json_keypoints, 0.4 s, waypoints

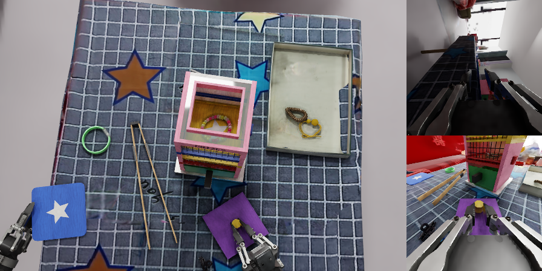R 235 -70 46, 76 50 -42, 55 -83 0, 20. L 258 420 2, 93 -36 -1, 1 -1 100, 30. Camera 137 3 1155, 27 1 -96, 4 -100 0
{"right": {"points": [144.2, -130.6, 96.1, 223.8, -53.6, 45.9, 245.8, -86.8, 45.7]}, "left": {"points": [146.3, 463.7, 3.4, 258.3, 420.0, 27.1, 258.0, 420.5, -22.9]}}

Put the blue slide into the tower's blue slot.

{"right": {"points": [143.8, -130.8, 96.1, 229.0, -62.1, 45.8, 240.0, -78.8, 45.8]}, "left": {"points": [161.4, 457.4, 4.1, 273.3, 413.9, 28.2, 273.2, 414.3, -21.3]}}
